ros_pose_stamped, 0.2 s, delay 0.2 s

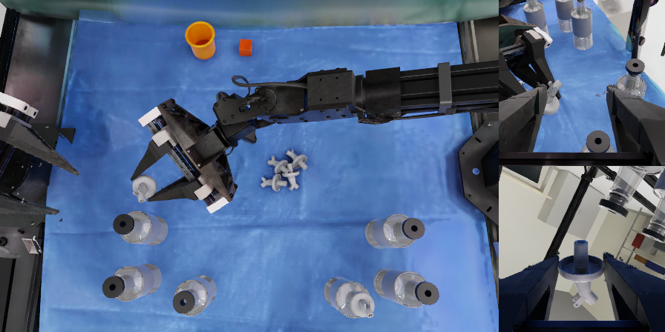R -52 163 209, -40 82 -41, -71 -56 -43, 30. L -75 236 298, -32 -89 -33, -93 36 -6, 42. Camera -142 5 680, 24 4 -97, 1 -100 -4
right_pose: {position: {x: -0.0524, y: 0.1625, z: 0.2089}, orientation: {x: -0.797, y: 0.259, z: 0.377, w: 0.394}}
right_gripper: {position: 0.0304}
left_pose: {position: {x: -0.0749, y: 0.2356, z: 0.2977}, orientation: {x: 0.448, y: -0.683, z: 0.345, w: 0.462}}
left_gripper: {position: 0.0422}

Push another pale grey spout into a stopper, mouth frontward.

right_pose: {position: {x: -0.0798, y: 0.1964, z: 0.2076}, orientation: {x: -0.705, y: 0.369, z: 0.473, w: 0.378}}
right_gripper: {position: 0.0000}
left_pose: {position: {x: -0.0749, y: 0.2357, z: 0.2976}, orientation: {x: 0.447, y: -0.684, z: 0.345, w: 0.462}}
left_gripper: {position: 0.0430}
